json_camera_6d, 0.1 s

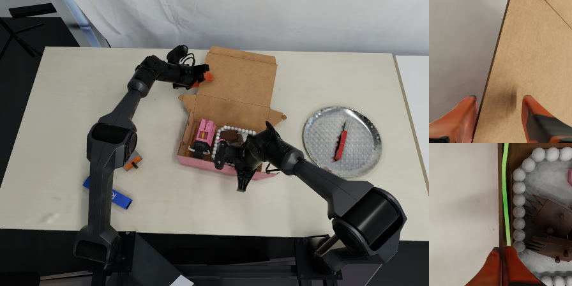R 76 78 829, -16 35 92, 21 -90 38, 3. L -33 -220 955, 69 -3 72, 70 -22 -68, 39. Camera 885, 0 -37 -93
{"right": {"position": [0.076, 0.078, 0.829], "rotation": [-0.963, -0.258, -0.073, 0.213, -0.901, 0.378], "gripper": 0.003}, "left": {"position": [-0.033, -0.220, 0.955], "rotation": [-0.180, -0.975, 0.132, 0.701, -0.222, -0.678], "gripper": 0.039}}

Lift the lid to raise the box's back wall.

{"right": {"position": [0.078, 0.077, 0.830], "rotation": [-0.967, -0.247, -0.064, 0.205, -0.901, 0.383], "gripper": 0.000}, "left": {"position": [-0.025, -0.203, 0.913], "rotation": [0.045, -0.994, -0.097, 0.712, 0.100, -0.695], "gripper": 0.040}}
